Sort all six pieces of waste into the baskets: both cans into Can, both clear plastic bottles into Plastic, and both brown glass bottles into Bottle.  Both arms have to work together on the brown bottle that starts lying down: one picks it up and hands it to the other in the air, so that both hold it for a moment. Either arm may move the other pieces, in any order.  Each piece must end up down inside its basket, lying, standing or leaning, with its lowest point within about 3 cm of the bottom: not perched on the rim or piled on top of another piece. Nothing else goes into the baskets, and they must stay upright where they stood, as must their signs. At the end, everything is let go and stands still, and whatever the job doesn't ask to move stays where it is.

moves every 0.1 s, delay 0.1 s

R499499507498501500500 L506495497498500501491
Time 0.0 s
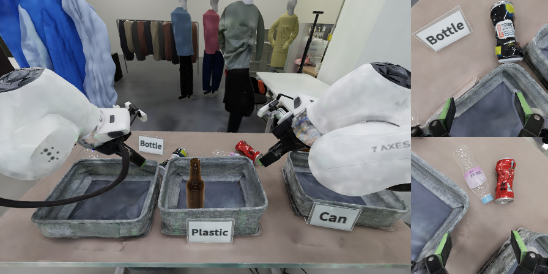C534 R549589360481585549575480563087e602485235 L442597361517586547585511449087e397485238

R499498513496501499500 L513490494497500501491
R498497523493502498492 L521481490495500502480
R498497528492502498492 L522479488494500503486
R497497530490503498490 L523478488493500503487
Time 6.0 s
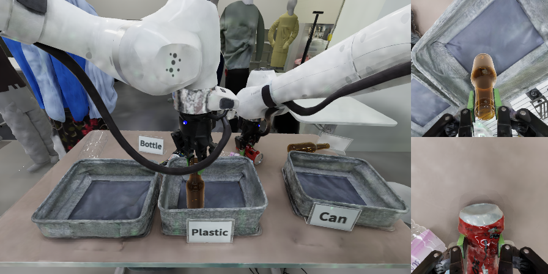C534 R546619403500600500583500555044e584509298 L493582336500600499583500445029e410487253

R505451494499505500490 L497454499
R511451487499510500490 L493448498
R515458482499514500490 L489448497499501500490
R518474479500513500490 L484456497499502500490
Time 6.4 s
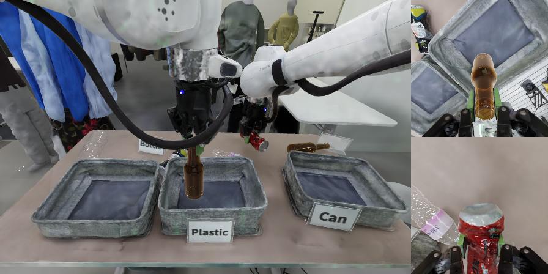C534 R549601400500600499589500546044e586503291 L491564336499600500583501445029e408486249

R516481481500511500490 L481464496
R511490485500508500490 L485478497
R514490484500509500490 L483482496500502499490
R518489479500512500490 L478482495
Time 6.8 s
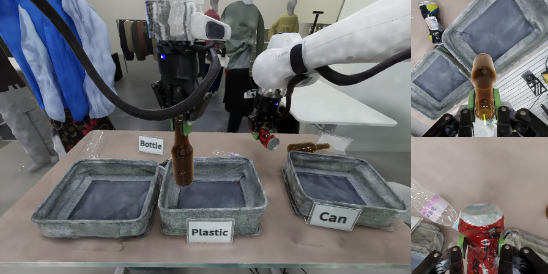C534 R555594393501600499595500532044e589496282 L484551335499600500582501443029e405485244

R524488473500514500490 L470484494
R523490473500514501490 L468487493499501500490
R523496474500514501490 L469495494499502500490
R523497475501514500490 L469498494
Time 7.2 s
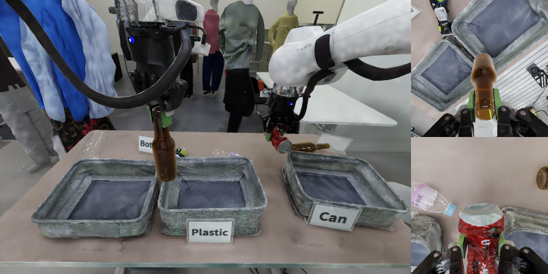C534 R564590384500600499599500512044e593491272 L473546333499600500581501442029e401485238

R523498474501514500490 L468500494500502499490
R524498473500514500490 L469503493
R525502474500514500490 L470508494
R524503475501514500490 L471511494500502499490
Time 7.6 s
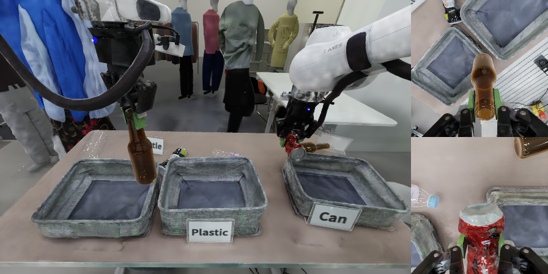C534 R574590373500600499600500491044e598487262 L460547331499600500580500440029e396485230

R523505474501514500490 L474516495
R523507474500513500490 L477519495
R523511476500512500490 L481525497500502500490
R521515478501512500490 L484527497
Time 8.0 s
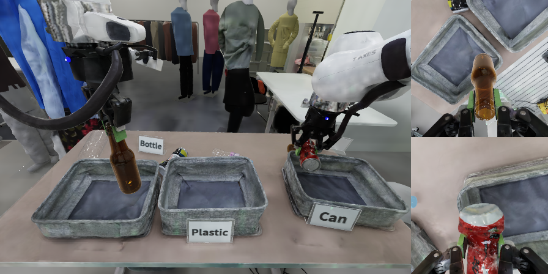C534 R584592363500600499596500471044e601485253 L450555329500600499579500439029e393486224

R518521481501512500490 L489528498
R515525483501511499490 L491529499
R510529489500508499490 L494529499501501499490
R506529494500505500490 L496527500
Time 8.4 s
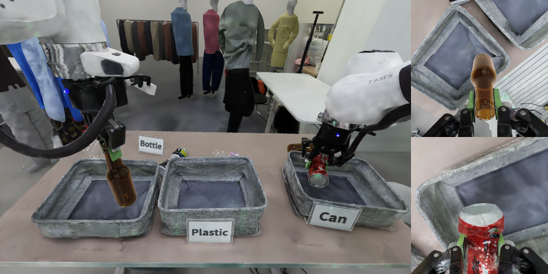C534 R591602356500600499590500456044e603485249 L445567328499600499578500438029e392487223

R503520499 L499517500
R501516500 L500512500
R499513499 L501511500
R499515500 L501513500
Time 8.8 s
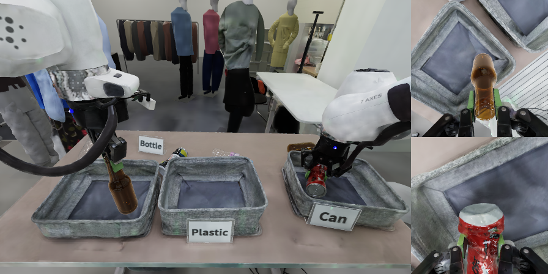C534 R593610354500600499588500453044e602485252 L444575328500600500578500438029e392487223

R499513501 L501510500
R499508501 L501505500
R499506500 L501505500
R499507500 L502506500
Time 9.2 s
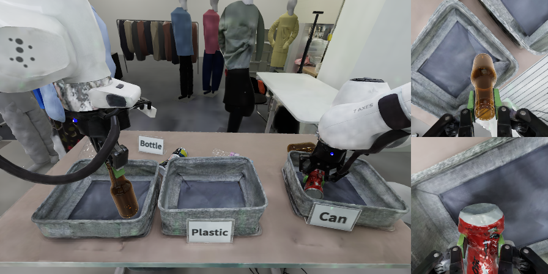C534 R593615354500600499588500453044e602486255 L444579328500600500578500438029e392487223

R499508500 L502506500
R499508501 L502505500
R499505501 L501503500
R499503500
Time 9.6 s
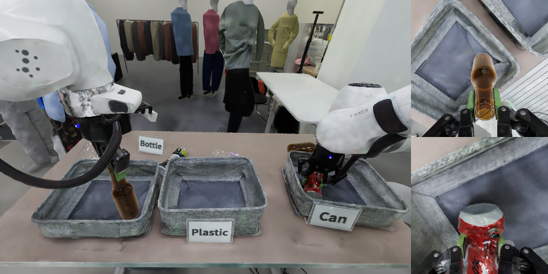C534 R593618355500600499588500453044e601486257 L444582328500600500578500437029e392487224

hold
hold
hold
hold
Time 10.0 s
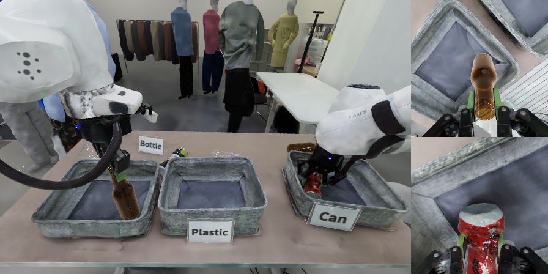C534 R593618354500600499588500453044e601486258 L444582328500600500578500437029e393487224

hold
hold
hold
R500499500500501500520 L500500499500500500527
R500499500500501500520 L500500499500500500527
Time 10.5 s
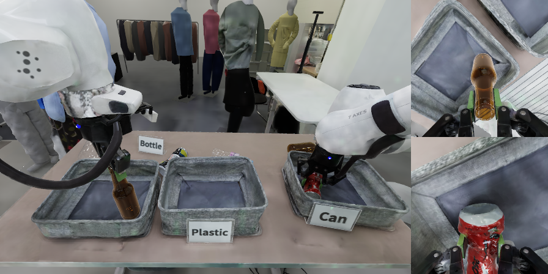C534 R592618355500600499588500453044e601486257 L445582328500600500578500437029e393487224

R500499500500500500520 L500500500500500500527
R501499500500500500514 L499500500500500500520
R501491500500500500505 L499495500500500500511
R501484500 L499489500
